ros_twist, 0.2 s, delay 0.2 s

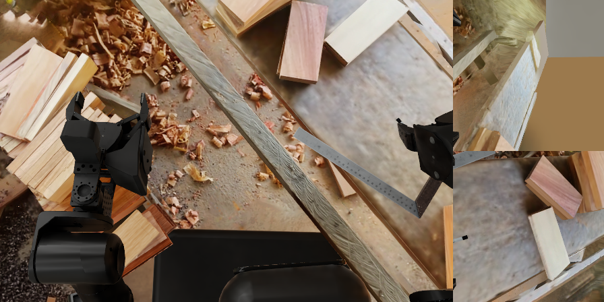R 355 -322 155, 52 19 -83, 28 -96 -4, 105. L 461 225 166, 95 -15 -26, -15 -99 2, 105. Camera 169 54 991, 19 -2 -98, -11 -99 0

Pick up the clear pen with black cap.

right_twist: {linear: {x: -0.020, y: -0.054, z: -0.084}, angular: {x: -0.06, y: 0.11, z: 0.09}}
right_gripper: {position: 0.105}
left_twist: {linear: {x: 0.000, y: 0.000, z: 0.000}, angular: {x: 0.00, y: 0.00, z: 0.00}}
left_gripper: {position: 0.105}
